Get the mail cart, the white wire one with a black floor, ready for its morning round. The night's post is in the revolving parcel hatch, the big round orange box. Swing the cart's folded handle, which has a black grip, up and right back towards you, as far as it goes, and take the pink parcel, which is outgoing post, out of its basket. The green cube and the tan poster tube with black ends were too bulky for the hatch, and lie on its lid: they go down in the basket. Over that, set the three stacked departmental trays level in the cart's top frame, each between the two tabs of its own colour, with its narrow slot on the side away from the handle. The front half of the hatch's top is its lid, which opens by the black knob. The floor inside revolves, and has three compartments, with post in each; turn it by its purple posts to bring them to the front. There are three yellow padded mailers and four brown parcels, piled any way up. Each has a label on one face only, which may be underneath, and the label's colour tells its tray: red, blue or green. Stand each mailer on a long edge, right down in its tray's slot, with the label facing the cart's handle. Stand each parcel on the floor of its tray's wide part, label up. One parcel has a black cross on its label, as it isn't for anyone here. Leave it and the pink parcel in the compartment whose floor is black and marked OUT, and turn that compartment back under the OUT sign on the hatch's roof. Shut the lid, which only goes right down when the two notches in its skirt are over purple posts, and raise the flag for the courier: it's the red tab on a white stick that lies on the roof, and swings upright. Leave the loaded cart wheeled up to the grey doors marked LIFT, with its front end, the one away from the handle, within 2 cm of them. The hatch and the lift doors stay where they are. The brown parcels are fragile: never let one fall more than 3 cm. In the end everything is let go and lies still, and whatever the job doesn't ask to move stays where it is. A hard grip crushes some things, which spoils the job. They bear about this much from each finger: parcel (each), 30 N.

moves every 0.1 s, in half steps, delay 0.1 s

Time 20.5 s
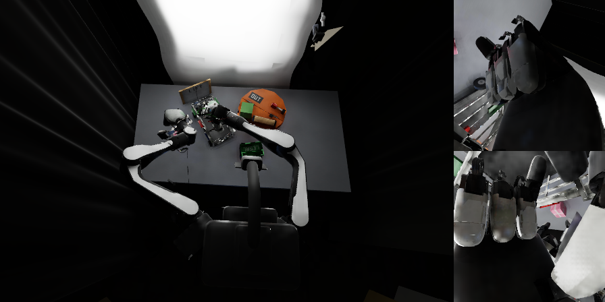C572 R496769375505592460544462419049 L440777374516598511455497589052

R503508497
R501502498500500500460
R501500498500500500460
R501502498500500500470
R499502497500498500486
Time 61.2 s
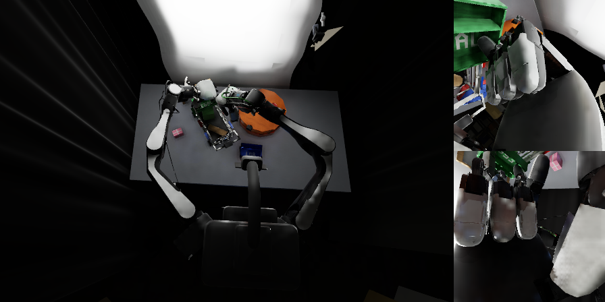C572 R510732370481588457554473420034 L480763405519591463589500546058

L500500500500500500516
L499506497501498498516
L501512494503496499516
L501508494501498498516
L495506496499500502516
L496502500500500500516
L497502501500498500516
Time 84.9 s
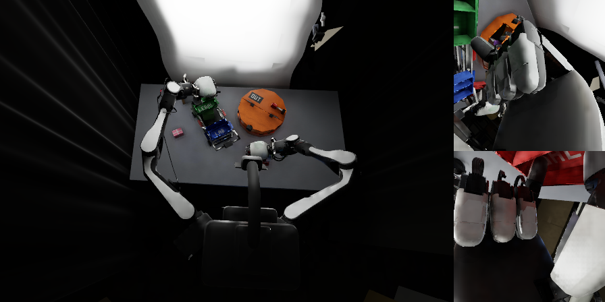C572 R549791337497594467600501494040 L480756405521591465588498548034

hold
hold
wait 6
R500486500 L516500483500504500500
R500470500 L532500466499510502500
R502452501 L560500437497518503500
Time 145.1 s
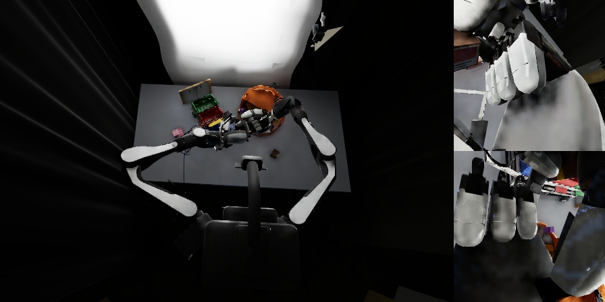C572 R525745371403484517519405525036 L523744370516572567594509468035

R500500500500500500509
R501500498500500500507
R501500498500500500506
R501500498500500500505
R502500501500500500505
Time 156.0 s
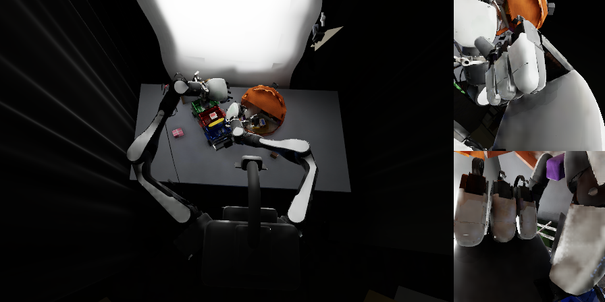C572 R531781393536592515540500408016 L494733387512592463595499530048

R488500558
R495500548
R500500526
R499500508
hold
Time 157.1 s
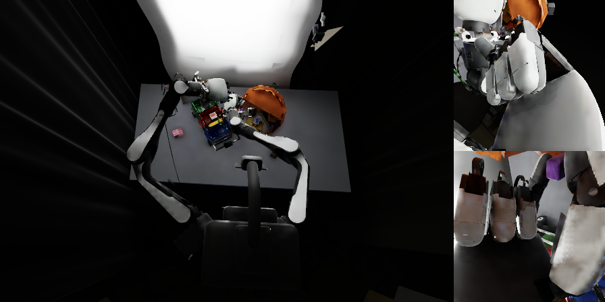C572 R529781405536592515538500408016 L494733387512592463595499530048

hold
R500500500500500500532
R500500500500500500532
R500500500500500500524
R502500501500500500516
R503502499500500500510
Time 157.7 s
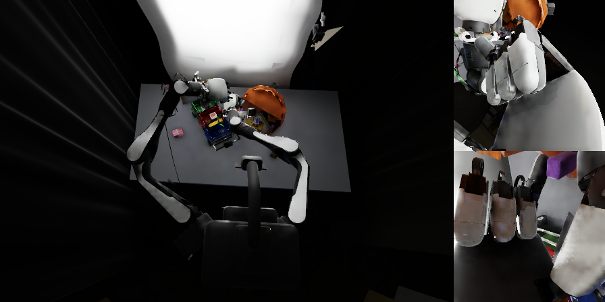C572 R529780404536592514538500408034 L494733387512592463595499530048

R503500499501500498508
R502500501501498498506
R502502501500500500505
R502500501500500500505
R502500501500500500505
R502500501500500500505
R502500501500500500505
R500500500500500500505
hold
L471500501496506514500
L444500500493512527500
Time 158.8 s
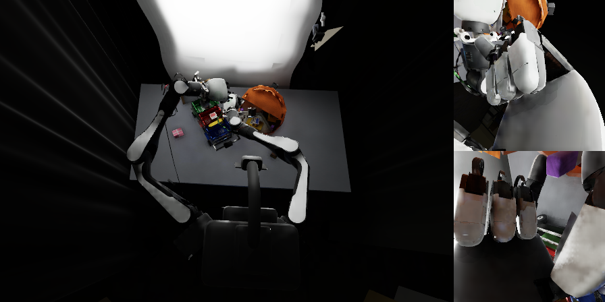C572 R529781404536592515538500408039 L493733387510592462596501529048

R503472499 L424500504490516537500
R504442500 L421498505490518539500
R508426497503504503505 L454498502492512525500
R516422494502508505505 L488496502497504507500
R556452452500524515508 L504496502
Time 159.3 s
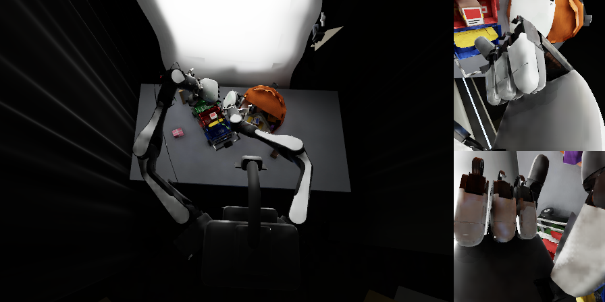C572 R528771403536592515538500408039 L477734387483588455594527518048

R591476415499540528508 L504496500
R621490396497548527511 L502496501
R636490391495550526510 L502496501
R630490395496548524510
R622490398498546525508
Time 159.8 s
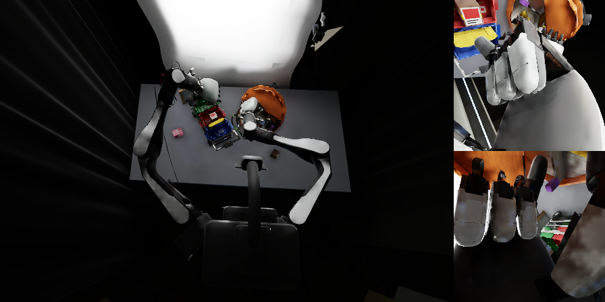C572 R547766383514599504505503400045 L478734387483588455595527518048

R605490413498540521506
R592492424497534516505
R555494458499518508505
R527496483498506499505
R506498496500500500505
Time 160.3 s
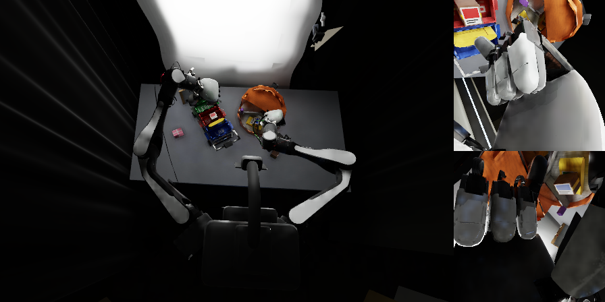C572 R567765367500600500477500403048 L478734387484588455595527518048

R499500497500500500505
R499500497500500500505
hold
hold
R486502518500500500507 L499510482497504507500
R473504536500500500507 L500518465495506515500
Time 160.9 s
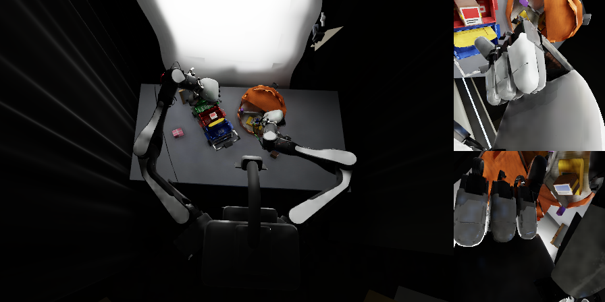C572 R566765366500600500477500403048 L478734387483588456595527518048

R452506560500498500511 L499532441493512525500
R436506577499498502510 L496542429490516533500
R433510575501498503511 L491544431490514533500
R438512567501498503509 L491538440493512527500
R458526543500498500508 L495522467495508515500
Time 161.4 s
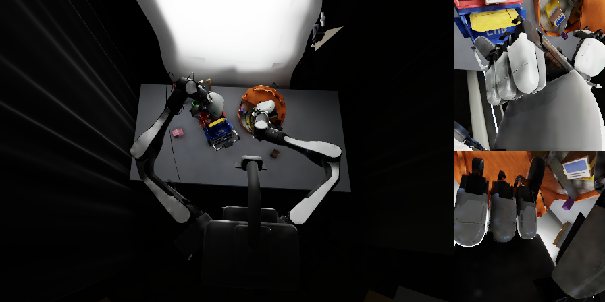C572 R557766380500600500478500403056 L479741373461579453588547507048

R474534526500500500506 L495510487498504506500
R487526510500500500505 L496502498
R495514502500500500505 L496502500
R499504502 L497502501
hold
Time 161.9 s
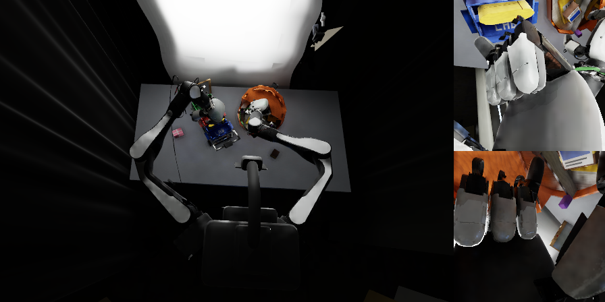C572 R551771385499600500479500402059 L478743369456576453586551503048

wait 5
R492506509
R483512519
R478526521
R478536516
R486544507
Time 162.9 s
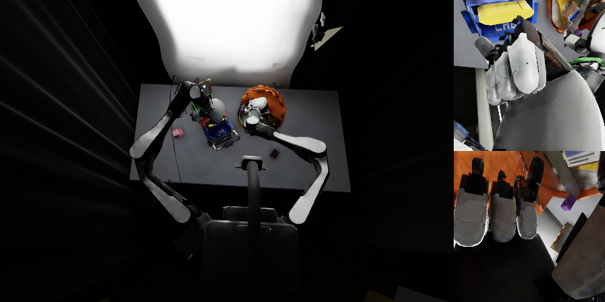C572 R550774388500600501478501402059 L478743370456576453586551503048

R493544501
R498536499
R498528499
R497514501
R498506499
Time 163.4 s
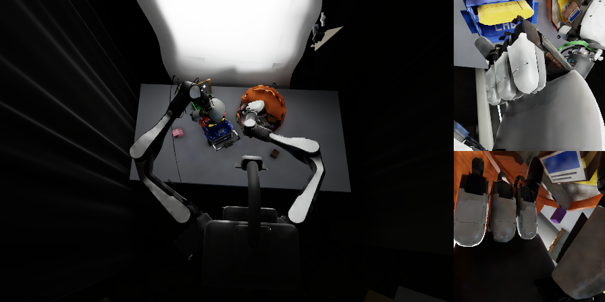C572 R548782389500600500478500402059 L478743370456576453586551503048

R500500500500500500461
R500500500500500500461
R500500500498500499474
R500500500498500499487
R500500500500500500487
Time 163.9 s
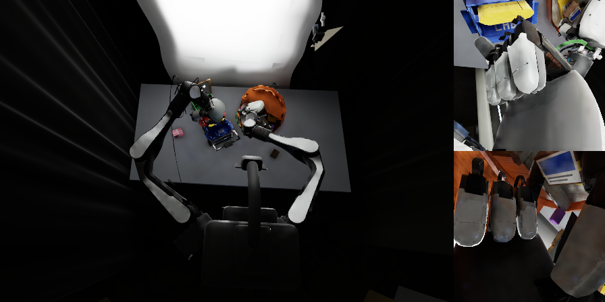C572 R548783389500600500478500402040 L478743370456576453586551503048

R500500500500500500487
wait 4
R498478499 L506506485510498478500
R496456498500496500490 L515512471522496455500
R478446495505468509490 L514520447524484440500
R471446492509442515490 L513526436521472435500
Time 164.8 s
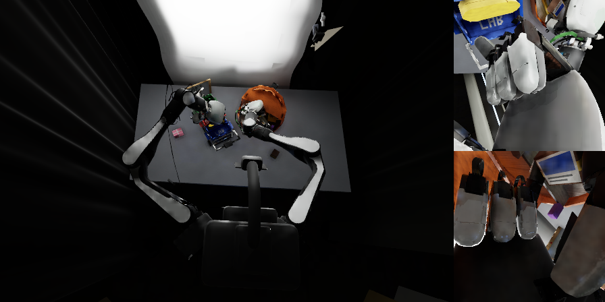C572 R546779388499600499483499401040 L482744367473588461594533508048

R463448480508430517490 L516530427517458444500
R461448474509430515490 L520530419511444455500
R454442476512430512490 L528528416505438469500
R450442474513430510490 L530530411493432480500
R448446473512430507490 L534530412489434491500
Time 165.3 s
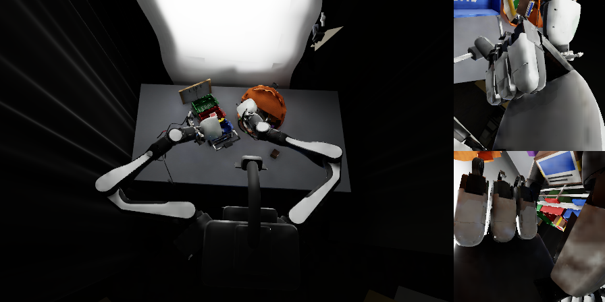C572 R534767384487599503540508409040 L488751352519595475589493545048

R449452476511428505490 L537534409484436497500
R449460476510428502490 L540532417487450510500
R450466479512428498490 L545532417481458518500
R447472481511430500490 L550534410470472529500
R443478480509432499490 L553530412467488540500
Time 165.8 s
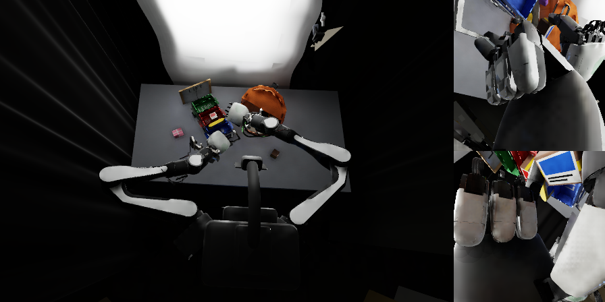C572 R520757377484599503586516452040 L495759334523594476560506580048

R439486480509430493490 L552526420469502547500
R430492476508428491490 L547522431473512553500
R425492476505426489490 L541520446475516557500
R422492473504426486490 L538518451476516560500
R425496476503430484490 L529510469485512535500
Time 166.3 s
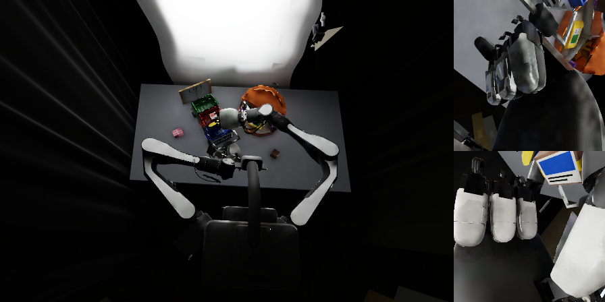C572 R508755372490600501599510509040 L502765319481587456548548574048

R427500477501432483490 L521502483494506513500
R445518485499456487490 L504498495
R465534491499478493490
R483526495499490497490
R498516499
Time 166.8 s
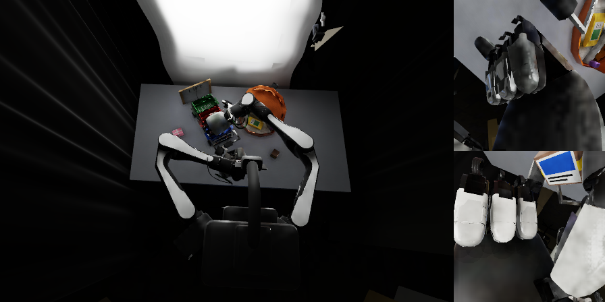C572 R496758368500600500589500546040 L505766316469583453545556570048

hold
hold
hold
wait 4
R498508499
R497518497498502499490
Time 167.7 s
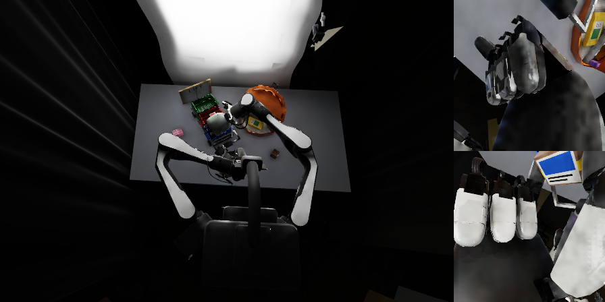C572 R496760369501600500588499547040 L505766316469583453545556570048

R497526497
R499532497
R501530498
R501526498
R501516498
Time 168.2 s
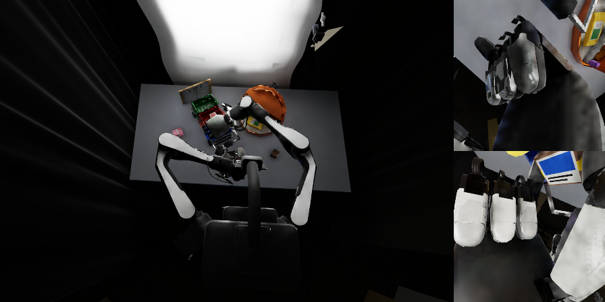C572 R496765368501600499588499547040 L505766316469583453545556570048

R501508498
hold
hold
hold
R498500499500500500516
R500500500500500500516
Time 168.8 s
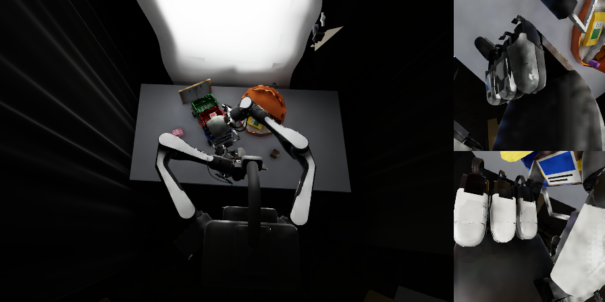C572 R496766368501600499588499547040 L505766316469583453545556570048

R500500500500500500512
R500502500500500500508
R500502500500500500506
R500500500498500499505
R500500500498500499505
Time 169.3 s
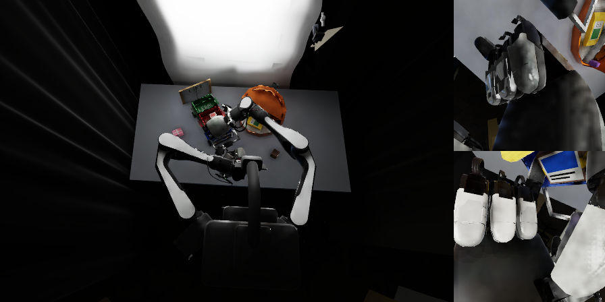C572 R496766368501600499588499547045 L505766316469583453545556570048

R500500500500500500505
R500500500500500500505
R501500498500500500505
R500500500500500500505
R500500500500500500505
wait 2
R500484500
R500466500
R500448500
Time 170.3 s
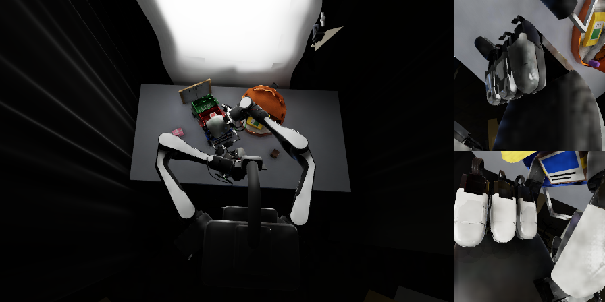C572 R496766368502600498589499546046 L505766316469583453545556570048

R500438504502502501500
R518452508501528509507
R535468509497552516507
R564484513493568517510
R582496516490572513509
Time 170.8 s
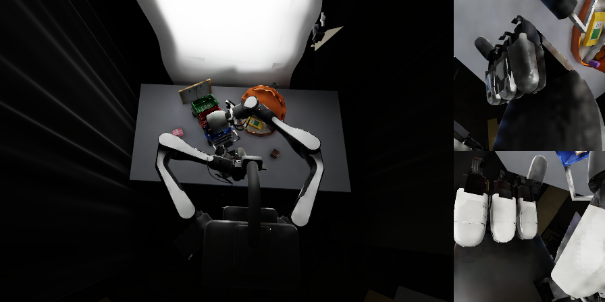C572 R497754368493600496596507526048 L505766316469583453545556570048

R586498518487572510512
R583498514487572510510
R577496514487570510509
R574498510484570511507
R568504510484570511505
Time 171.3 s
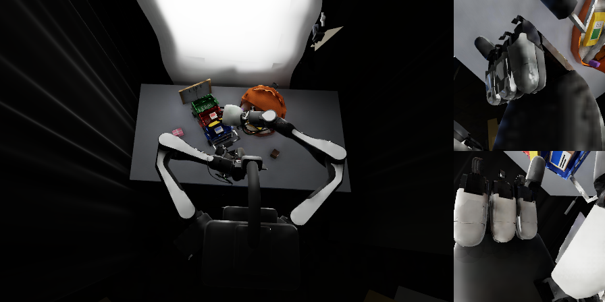C572 R513754372479597492592517466056 L505766316469583453545556570048

R566510509483570508505
R564518508482570507500
R562520507483570508500
R562528512487568505500
R562534512488568503500
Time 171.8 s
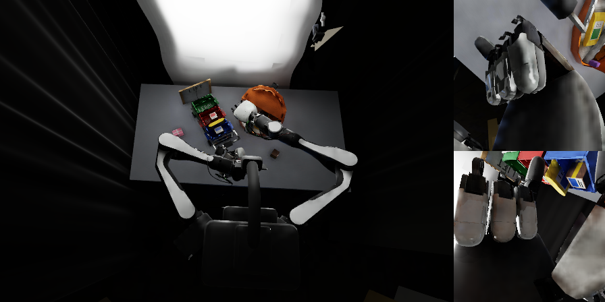C572 R527757374465593492554513417057 L505766316469583453545556570048

R563542510486570503500
R564546508487570501500
R562548507487570499500
R556550507488568497500
R551550509492568494500
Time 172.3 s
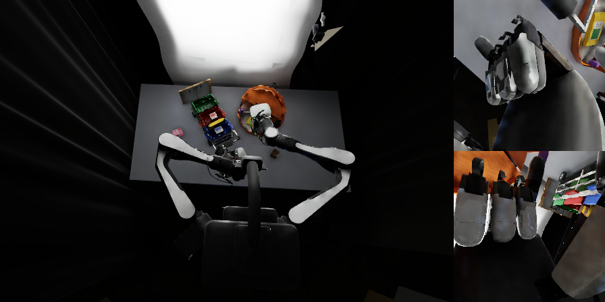C572 R544767377462592505495503400057 L505766316469583453545556570048

R547548512494568493500
R527548514496548494500
R504548515498526495500
R493530510499510497500
R492514503
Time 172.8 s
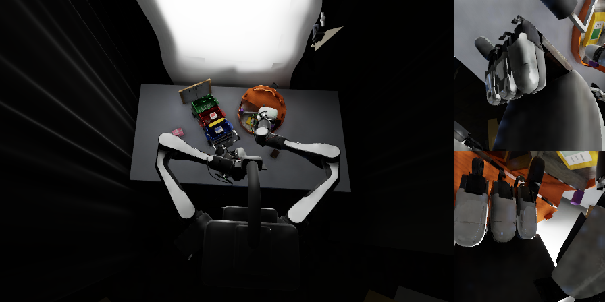C572 R552777380469594516456500410057 L505766316469583453545556570048

R496504500
hold
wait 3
R498504514
R497508527500502500500
R498516536500504500500
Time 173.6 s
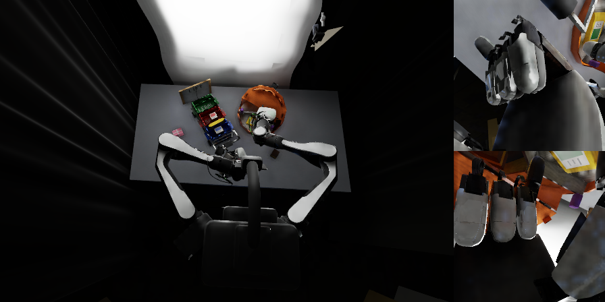C572 R552779382470594516454500411057 L505766316469583453545556570048

R494522539
R492532525500502500500
R494540508
R496540498
R496532498
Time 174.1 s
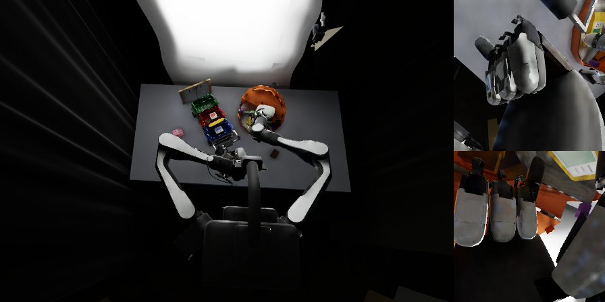C572 R551785387470594517452500412057 L505766316469583453545556570048

R497516501
R499506502
R500502500500500500467
R500502500499500502467
R501502498500500500478
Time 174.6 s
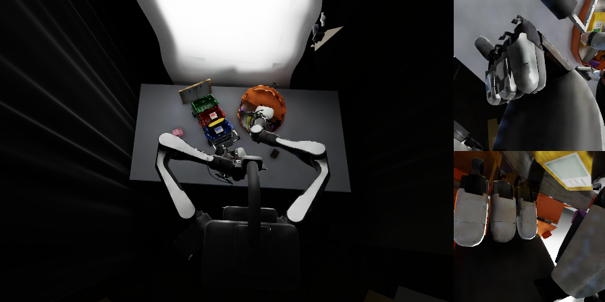C572 R551788387470594517452500412048 L505766316469583453545556570048

R502502501500500500486
R503502499500500500487
R503502499498500499487
R501502498
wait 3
R500484500 L492482503490482493496
R500466500 L484464506480464485500
R487438479507492503490 L472446514476448481490
R475414463515482505490 L465442515471440481490
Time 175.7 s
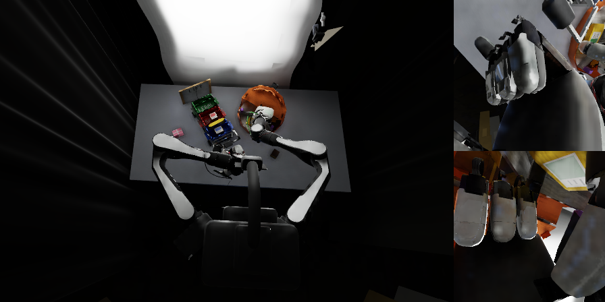C572 R550786386470594515453499412044 L504761316482580442538560570047

R464400441521474507490 L466440514469438480485
R457394427523470508490 L468440514467438479489
R454390415525468508490 L473444523467438479491
R451386411525466508490 L477448534467438479495
R455394417523468508490 L488456554466440479500
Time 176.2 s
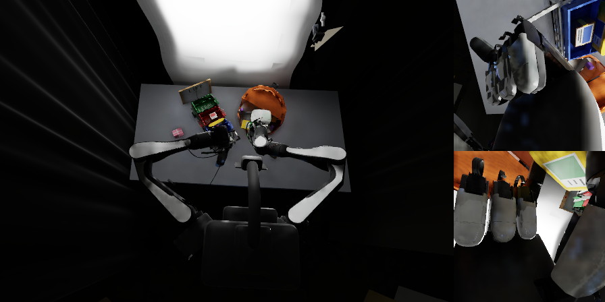C572 R541764371461589522474513404044 L498747320528561426514574566030

R460402426523472508490 L497464566464440478500
R470418439519478506490 L511474585464444478500
R475430448515482505490 L519480593466448479500
R487458470509490504490 L528488597469454480500
R495478487506496502490 L531494594469460482500
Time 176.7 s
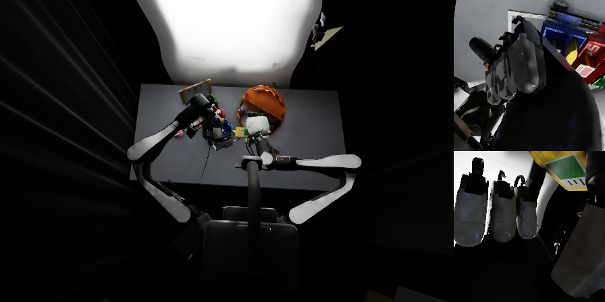C572 R532746356453584525493525404044 L499739339571531436502589545029

R502490496 L533496590472464484500
R500490500 L534498587474466484500
R498492499 L537498575476470485500
R498492499 L539502565477472488500
R498494499 L545506532486484492500
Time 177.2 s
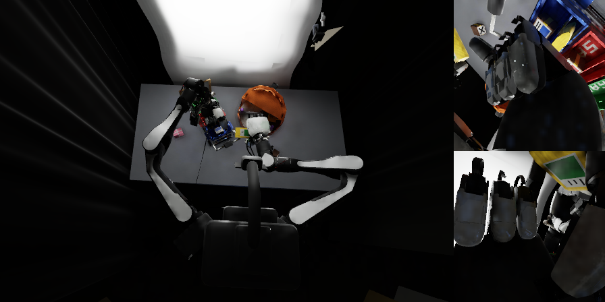C572 R532745355452584526494526404044 L506738360590507457505597525029

R500494500 L549512504494494498500
L533508490
L514504493
L501502498
L500504500
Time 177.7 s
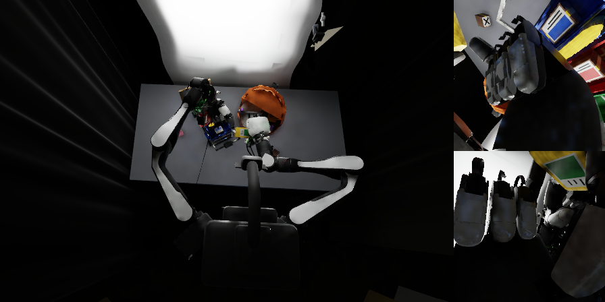C572 R532744355452583527494527404044 L514738361592502460506598521029

hold
L498504499
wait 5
L496506498507496518500
L493510497512490538500
L514510487512496533500
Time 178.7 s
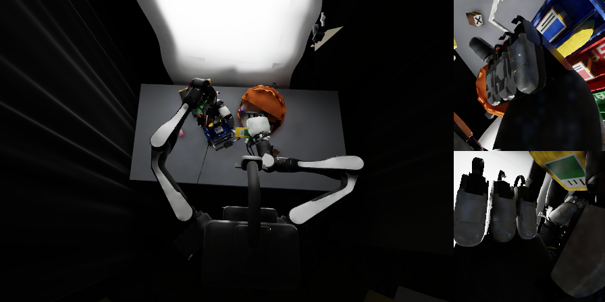C572 R532744355452583527494527404044 L513741362593512465496597522029

L540512478509500519500
L550514476505504509500
L548512475501506503500
L528506486
L509502493
